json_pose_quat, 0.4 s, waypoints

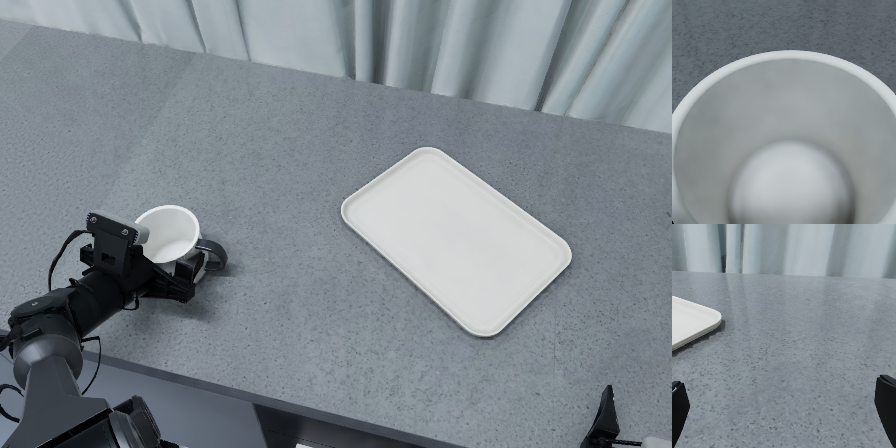R 186 -296 82, 99 -3 -15, -2 -100 6, 100. L 248 336 54, 85 -10 -51, -11 -99 0, 88. Camera -114 -4 720, 57 16 -81, 27 -96 0
{"right": {"position": [0.186, -0.296, 0.082], "rotation": [0.029, 0.757, 0.013, 0.653], "gripper": 0.100}, "left": {"position": [0.248, 0.336, 0.054], "rotation": [0.027, 0.868, -0.050, 0.492], "gripper": 0.088}}

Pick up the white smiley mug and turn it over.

{"right": {"position": [0.201, -0.276, 0.111], "rotation": [-0.054, 0.797, -0.018, 0.601]}, "left": {"position": [0.284, 0.325, 0.104], "rotation": [0.122, 0.863, 0.037, 0.489], "gripper": 0.047}}
